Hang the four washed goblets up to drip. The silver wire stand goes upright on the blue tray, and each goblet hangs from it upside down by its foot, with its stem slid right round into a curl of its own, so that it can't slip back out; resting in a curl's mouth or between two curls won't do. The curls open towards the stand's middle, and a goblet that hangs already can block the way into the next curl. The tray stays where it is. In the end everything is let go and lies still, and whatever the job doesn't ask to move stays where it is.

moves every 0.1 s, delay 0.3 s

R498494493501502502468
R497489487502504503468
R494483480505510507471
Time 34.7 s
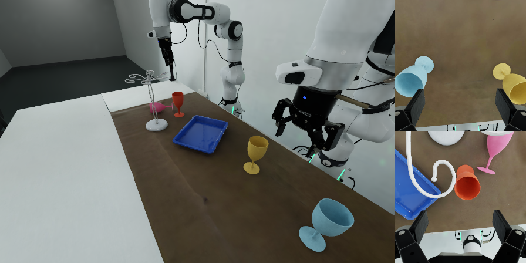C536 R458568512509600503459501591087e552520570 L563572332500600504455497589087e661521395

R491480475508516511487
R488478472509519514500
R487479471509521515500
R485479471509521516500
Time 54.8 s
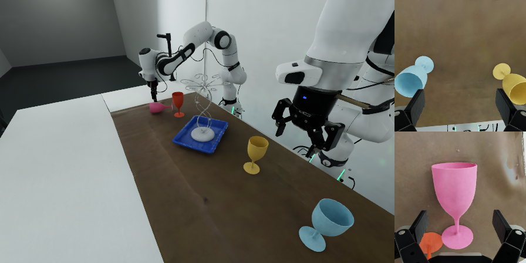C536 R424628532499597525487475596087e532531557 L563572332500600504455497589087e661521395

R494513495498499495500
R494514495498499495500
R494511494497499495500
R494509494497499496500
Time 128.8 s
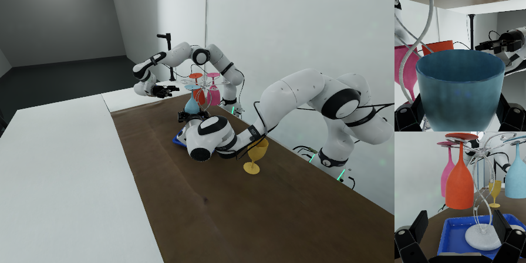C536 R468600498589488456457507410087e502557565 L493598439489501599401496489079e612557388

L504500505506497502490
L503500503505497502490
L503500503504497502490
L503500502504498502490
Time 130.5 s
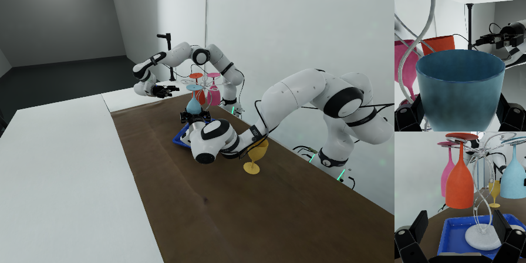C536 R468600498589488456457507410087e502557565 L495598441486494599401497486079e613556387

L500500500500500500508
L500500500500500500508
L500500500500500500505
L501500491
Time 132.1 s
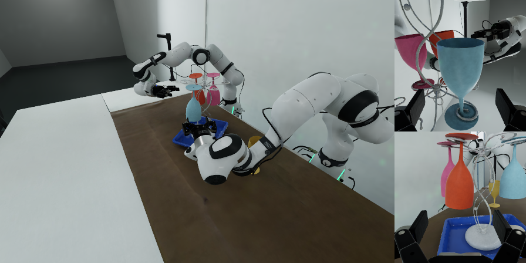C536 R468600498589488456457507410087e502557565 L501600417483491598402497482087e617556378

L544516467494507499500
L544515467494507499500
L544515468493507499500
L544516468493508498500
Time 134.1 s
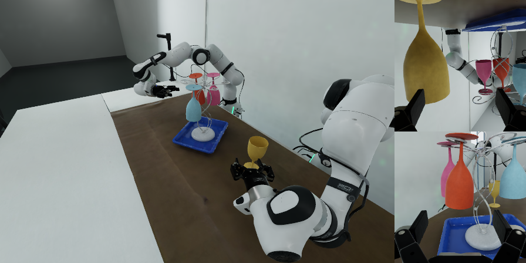C536 R468600498589488456457507410087e502557565 L554622370504512599400497505087e629553362

L524510500495507497500
L520509503496506497500
L518509505496505497500
L516510507496505497500
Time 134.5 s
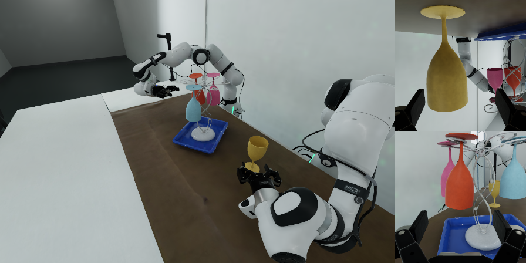C536 R468600498589488456457507410087e502557565 L559626369509516598401497510087e630553362

L515511507495505497500
L514511507495505497500
L513511505494505497500
L512509502495504497500
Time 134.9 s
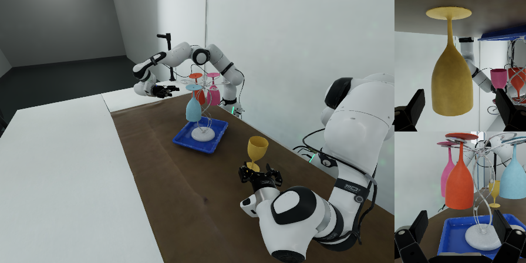C536 R468600498589488456457507410087e502557565 L561627371511515598401497511087e630552363

L511507500495504498500
L511506498495504498500
L511506497495504498500
L511507497495504498500
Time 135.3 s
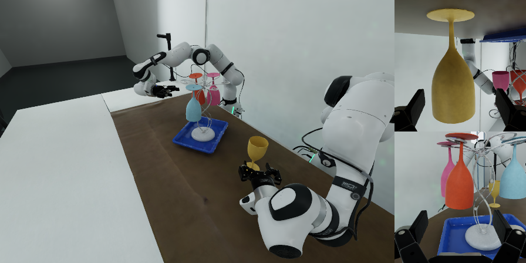C536 R468600498589488456457507410087e502557565 L562628373512516598401498512087e630551364

L508505498496503498500
L505503499497502499500
L502502500
hold
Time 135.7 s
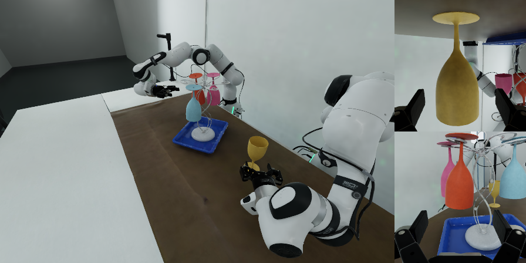C536 R468600498589488456457507410087e502557565 L564629373514519597401499515087e630551365

hold
hold
hold
hold
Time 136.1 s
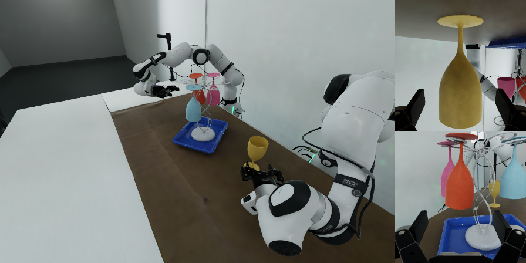C536 R468600498589488456457507410087e502557565 L565629373515521597401500516087e630550366

hold
L501502509
L503503519
L504505531
L505505539
L505504543
L505502543
L503499532
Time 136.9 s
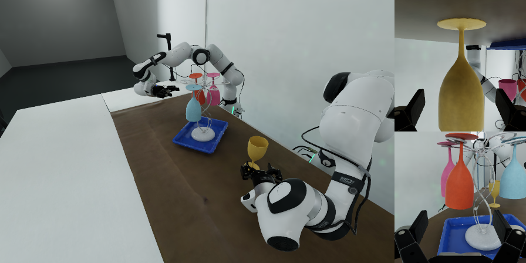C536 R468600498589488456457507410087e502557565 L566631377516521597401500516087e630549367

L501495526503497500500
L498491522504496500500
L495482516507496499500
L493474512510496499500
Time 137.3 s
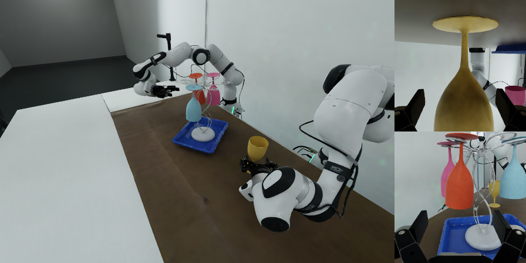C536 R468600498589488456457507410087e502557565 L569634389519522596402501519087e631544372

L492469509511496499500
L492467506512497498500
L492473503510496498500
L492480501507496498500
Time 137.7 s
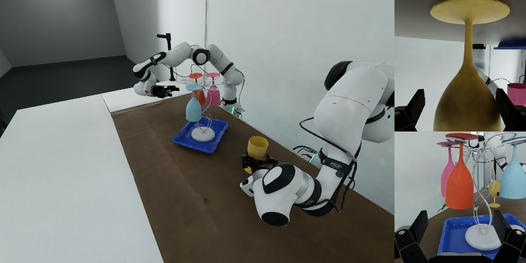C536 R468600498589488456457507410087e502557565 L570630392518517597402500518087e632543373

L491484500505496498500
L491486501505497498500
L491486501505497498500
L490486501505497498500
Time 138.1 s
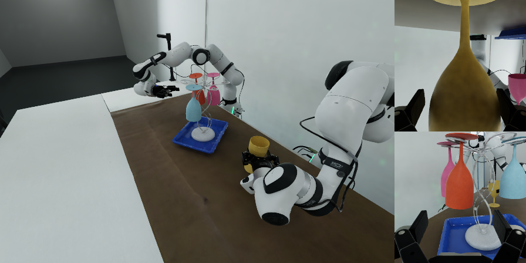C536 R468600498589488456457507410087e502557565 L570627393518513598402500518087e632542373

L492490500504497498500
L494494499502498499500
L496497498
L498499499
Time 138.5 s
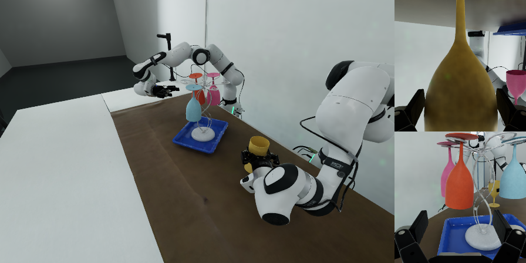C536 R468600498589488456457507410087e502557565 L569625393516510598401500516087e633542373

hold
hold
hold
hold
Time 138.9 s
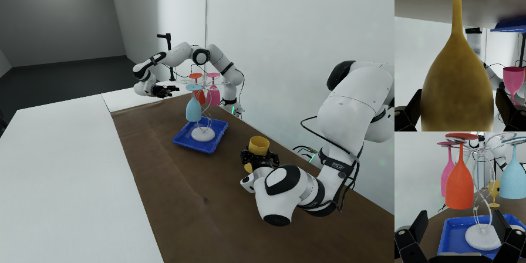C536 R468600498589488456457507410087e502557565 L568624393515508599401500515087e633542372

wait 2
L500501500500500500460
L500501500500500500460
L500501501500500500460
L500501501500500500460
L500491500500500500460
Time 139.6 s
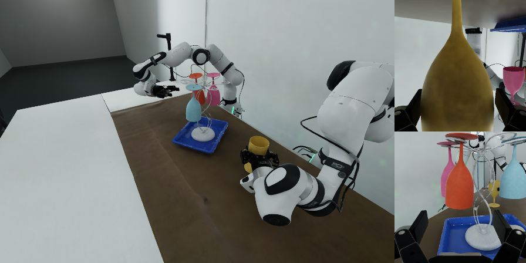C536 R468600498589488456457507410087e502557565 L568623393515509599401500515083e633542372

L500481500500500501460
L500478500501498508490
L500477501502497515490
L501480502503495522490
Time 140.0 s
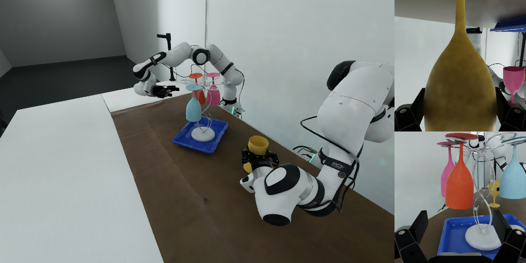C536 R468600498589488456457507410087e502557565 L568623393515508599401500515080e633542373

L503483504504494526490
L504486507504493527490
L504488509503492528490
L502489512502491529490
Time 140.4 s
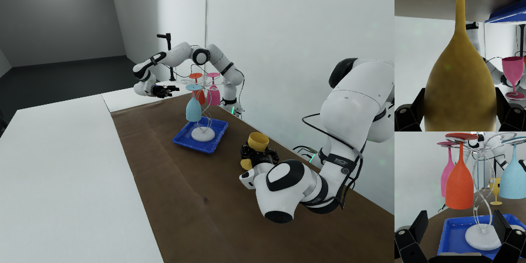C536 R468600498589488456457507410087e502557565 L566617392512508599402484513080e635540374

L501490514501491529490
L501490515500491529490
L501490516499491529490
L500491517498491529490
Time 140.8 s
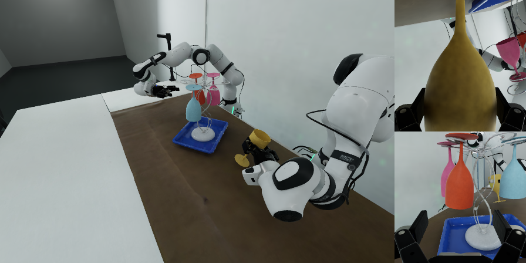C536 R468600498589488456457507410087e502557565 L565614394505506600408461506080e638537375

L500491517497491529490
L499491518497491529490
L499491518497490529490
L499492519496490528490
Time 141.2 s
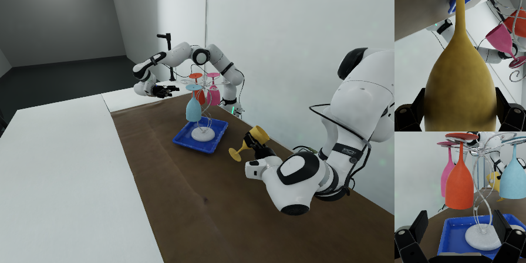C536 R468600498589488456457507410087e502557565 L563610397495505600424435499080e643533378

L499493519495490528490
L499493519494490528490
L499492520494490528490
L499493520493490528490
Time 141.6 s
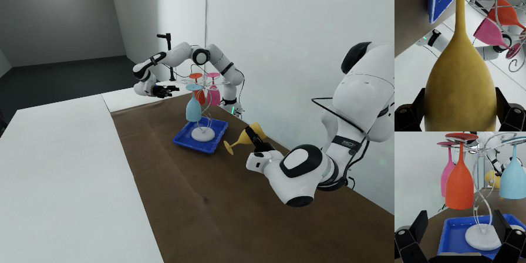C536 R468600498589488456457507410087e502557565 L560608402487503599444417495080e647530382

L499493521493491528490
L498494521492491528490
L498494522491490528490
L497495522490490528490
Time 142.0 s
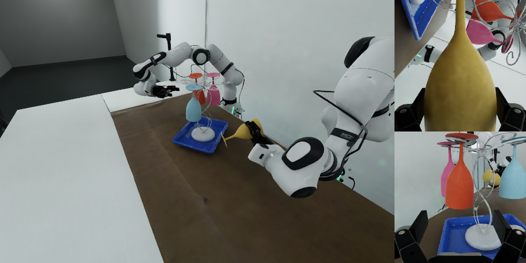C536 R468600498589488456457507410087e502557565 L557605406478502598468405495080e651527386

L498495523490490528490
L498495523489490527490
L498495523488490527490
L498495522487490526490
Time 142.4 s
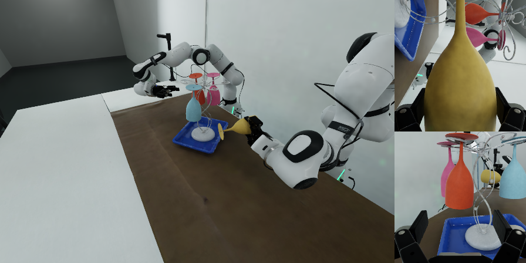C536 R468600498589488456457507410087e502557565 L555602411471501596492400498080e654525390

L498495522487490526490
L498496522486490526490
L498496521486490526490
L498497521485490526490
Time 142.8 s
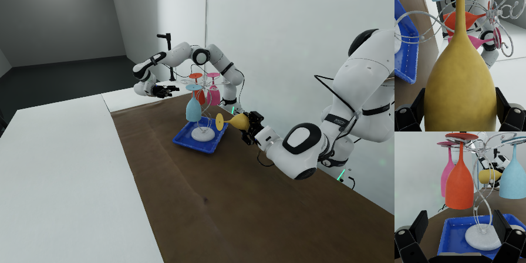C536 R468600498589488456457507410087e502557565 L551600417462500592520402508080e658522395

L498497520485490526490
L498498520484490525490
L498498519484490525490
L498498519483489524490
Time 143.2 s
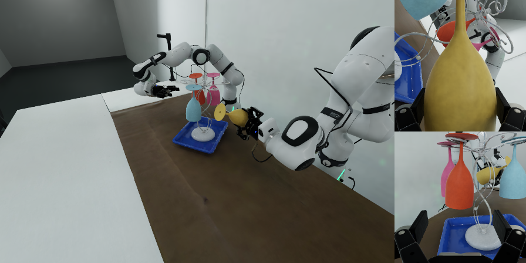C536 R468600498589488456457507410087e502557565 L548598422454498589542412520080e662521400

L498498518483489524490
L498498518482489524490
L499499517481490524490
L499499516481490523490
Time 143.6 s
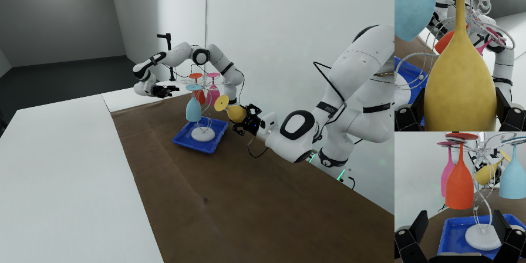C536 R468600498589488456457507410087e502557565 L544596427446497584559427535080e665520404

L498500515480490523490
L498500515480489522490
L499501514481490521490
L502502510484492516490
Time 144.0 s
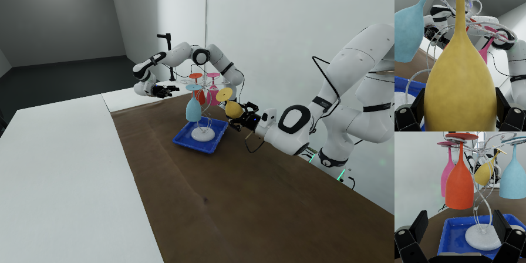C536 R468600498589488456457507410087e502557565 L541595432440496580568445548080e668519407

L503502508485493513490
L502502506486493512490
L502502506486493512490
L503502506487494510490
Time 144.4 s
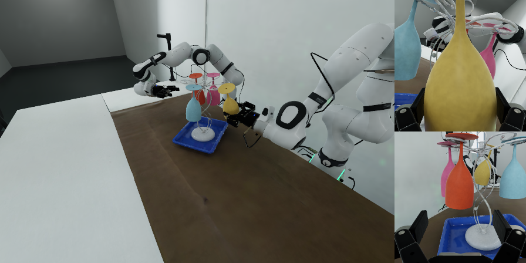C536 R468600498589488456457507410087e502557565 L538595436434495575572467561080e670519410

L503503507487495510490
L503502506487494510490
L504502505489495508490
L506502503492497506490
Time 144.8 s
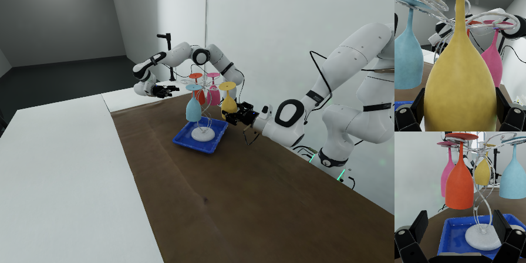C536 R468600498589488456457507410087e502557565 L536594437431495572571479567080e670519411

L508502502493498504490
L508502500494498503490
L508502500495498502490
L508502500495498502490
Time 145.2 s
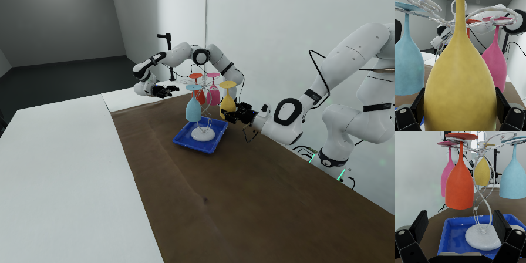C536 R468600498589488456457507410087e502557565 L535594439430495571571486569080e670519411

L508501500496498501490
L507500501497499501490
L505499501
hold
